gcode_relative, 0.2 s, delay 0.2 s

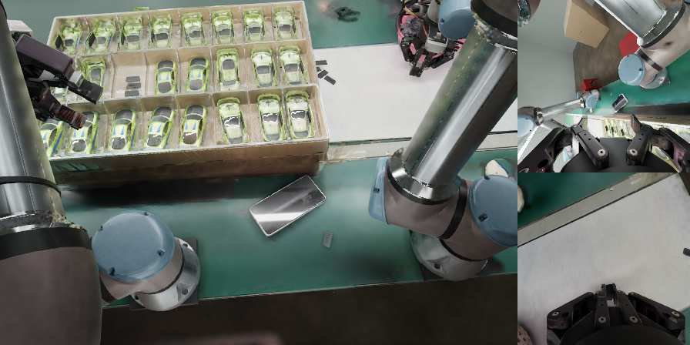R 468 -365 43, 0 0 -100, 45 89 0, 15. L 143 320 378, -23 -75 -62, 18 59 -79, 87. Camera -196 112 788, 47 -3 -88, -9 -100 -1

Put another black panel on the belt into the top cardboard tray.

T1 G91 G1 X-0.2 Y2.5 Z16.1 A0.0 B0.0 C1.9 S5.0
